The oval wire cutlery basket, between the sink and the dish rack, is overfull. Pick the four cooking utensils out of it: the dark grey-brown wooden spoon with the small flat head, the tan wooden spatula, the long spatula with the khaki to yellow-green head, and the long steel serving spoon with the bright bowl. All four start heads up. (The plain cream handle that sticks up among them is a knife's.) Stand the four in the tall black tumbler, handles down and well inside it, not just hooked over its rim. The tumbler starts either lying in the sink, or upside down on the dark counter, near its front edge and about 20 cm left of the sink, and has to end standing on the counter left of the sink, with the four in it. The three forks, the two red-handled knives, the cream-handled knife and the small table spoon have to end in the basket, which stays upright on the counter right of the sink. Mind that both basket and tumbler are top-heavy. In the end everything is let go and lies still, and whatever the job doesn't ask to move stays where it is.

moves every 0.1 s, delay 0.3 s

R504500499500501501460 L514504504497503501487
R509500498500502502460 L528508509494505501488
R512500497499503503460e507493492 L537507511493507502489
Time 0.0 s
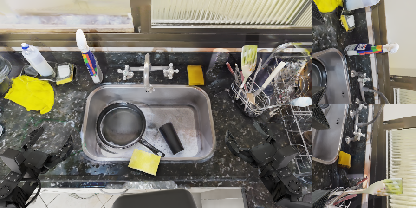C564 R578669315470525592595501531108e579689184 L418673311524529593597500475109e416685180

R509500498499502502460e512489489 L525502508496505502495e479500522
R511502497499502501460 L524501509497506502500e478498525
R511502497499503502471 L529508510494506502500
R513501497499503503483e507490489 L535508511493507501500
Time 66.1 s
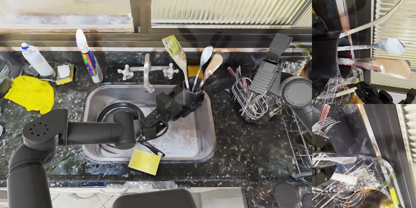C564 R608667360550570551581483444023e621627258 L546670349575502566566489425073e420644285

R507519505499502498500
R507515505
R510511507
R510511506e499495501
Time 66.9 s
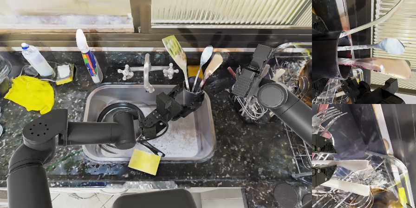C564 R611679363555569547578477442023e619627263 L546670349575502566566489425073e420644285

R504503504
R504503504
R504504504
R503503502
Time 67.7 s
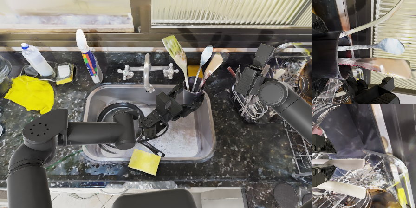C564 R615681366556569547578477442023e618626263 L546670349575502566566489425073e420644285

hold
hold
hold
hold
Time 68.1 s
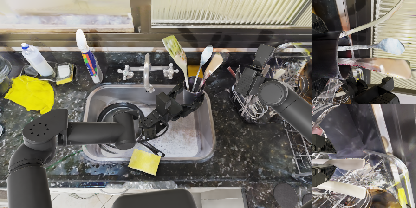C564 R615681366556568547578477442023e618625264 L546670349575502566566489425073e420644285

R500500499500500500477
R500500499500500500477
R501500500500500500484
R501500500500500500489
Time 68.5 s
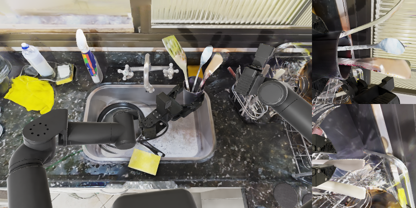C564 R615681366556568547578477442017e618625264 L546670349575502566566489425073e420644285

R501500500500500500489
R501500500500500500489
R505490509
R509480518
R510470525
R509466527502500500490
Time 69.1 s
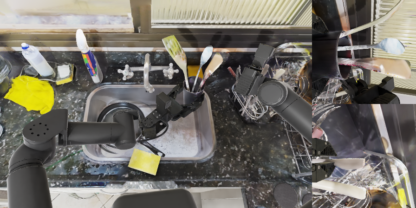C564 R615681367556569547578476442012e618624264 L546670349575502566566489425073e420644285

R499455516508497498493
R490444503514494496495
R484440492517492495495
R482440488518492494495
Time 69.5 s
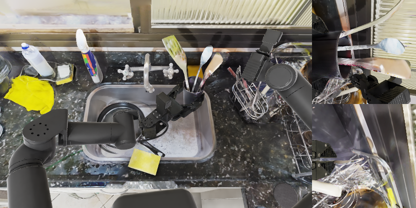C564 R618668375556566550579477442006e616621266 L546670349575502566566489425073e420644285

R481442486518492494495
R481444485518491494495
R489466490511495497495
R495489496504498500495
